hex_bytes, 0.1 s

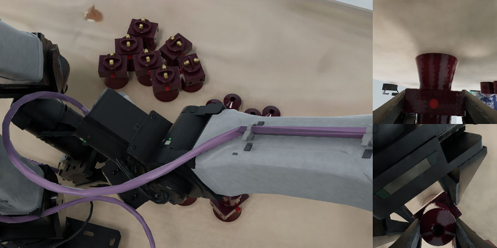R -67 631 262, -27 89 36, 78 -1 62, 28. L -77 669 270, 69 68 -23, 27 5 96, 48. Camera 711, 0 89 46, 100 0 0

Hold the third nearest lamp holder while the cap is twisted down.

8017FA7FF7948068CEFFF7FB80380580B80180BF81
